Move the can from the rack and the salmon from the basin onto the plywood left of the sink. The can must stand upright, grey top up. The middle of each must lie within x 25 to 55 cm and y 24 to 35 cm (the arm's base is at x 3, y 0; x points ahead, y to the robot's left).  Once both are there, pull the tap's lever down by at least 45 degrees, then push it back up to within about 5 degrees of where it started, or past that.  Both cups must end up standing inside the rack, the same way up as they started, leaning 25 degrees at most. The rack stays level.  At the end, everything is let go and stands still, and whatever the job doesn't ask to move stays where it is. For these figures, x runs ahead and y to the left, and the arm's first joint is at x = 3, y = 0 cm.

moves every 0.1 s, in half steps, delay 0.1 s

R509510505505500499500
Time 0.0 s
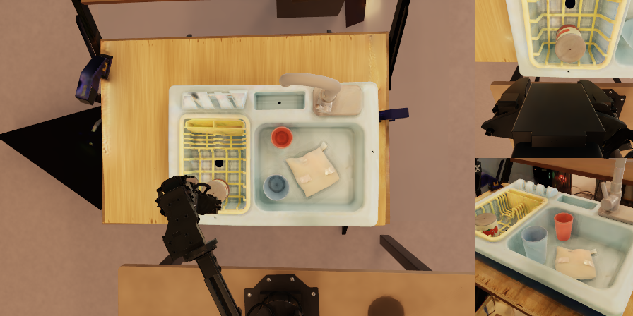C596 R465686226497598479400497500052

R517514510513502498500
R526532516521500496500
R534544521530500493500
R528546515525500494500
R518544509518500497500
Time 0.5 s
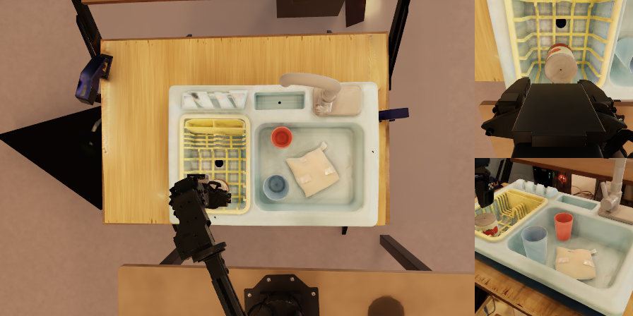C596 R469696229499600493400499500052

R511534505509500496500
R506524501
R502510504
R502502504
R502496504
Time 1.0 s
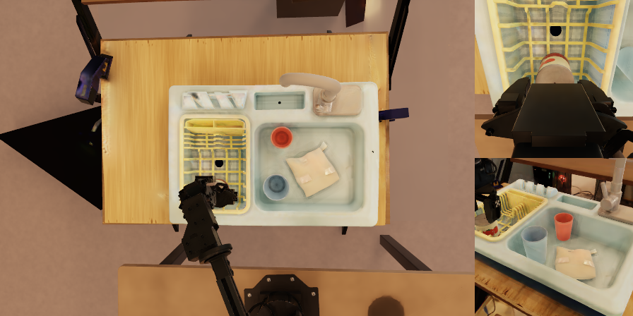C596 R470702229500600498400500499052

R502496504
R504498505
R504498505
R502496501
hold
hold
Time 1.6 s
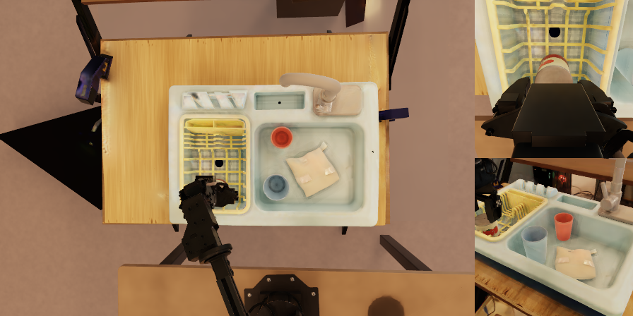C596 R471702230501600499400500499052

hold
R508490491497500501500
R514482481
R516484482
R514488485
R507502493499502502500
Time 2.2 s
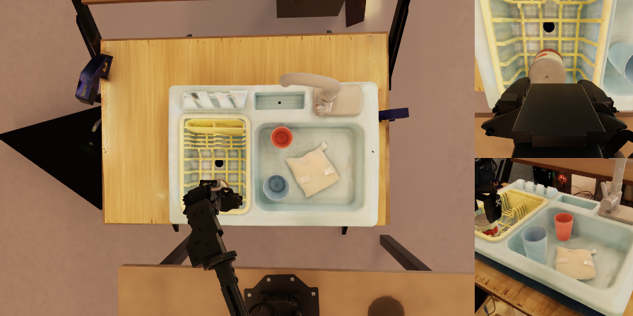C596 R473700227501600499400501500052

R502512501
R499510502
R498504499
hold
hold
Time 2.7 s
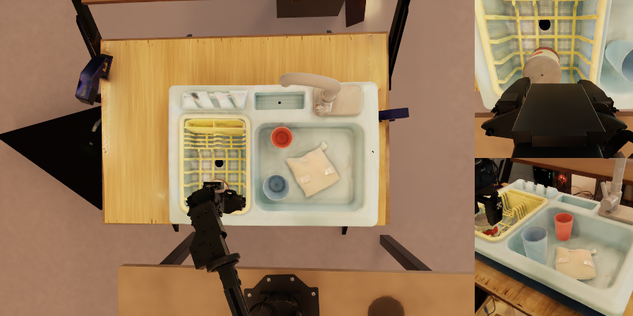C596 R474701227501600499400501500052

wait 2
R500508500502498501500
R498514499
R498520499
R500522500
R499522497
R499518497
